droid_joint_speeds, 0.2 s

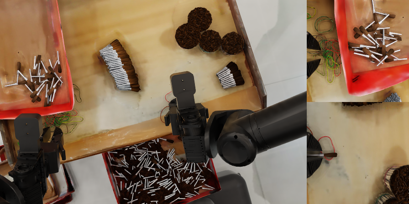R joints -97 -24 123 -121 -152 -21 -64, 392 -26 16, 35 -2 -94, -6 -100 0, 11. L joints -102 83 -112 -124 116 44 38, 401 301 60, 40 -11 -91, -26 -97 0, 14. Camera 371 64 1062, 4 -2 -100, -26 -97 1

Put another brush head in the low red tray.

[0.01, 0.01, 0.00, 0.01, 0.00, 0.01, 0.01, 0.98, 0.00, 0.00, 0.00, 0.00, 0.00, 0.00, 0.00, 0.85]
